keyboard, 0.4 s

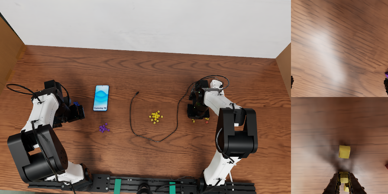R 270 870 331, 0 100 -2, 100 0 -6, 7. L -326 798 278, 1 100 -1, 94 0 34, 94. Camera 884, 2 89 46, 100 -2 0

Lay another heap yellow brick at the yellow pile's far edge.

R> a1 r32 w5 i4 x5
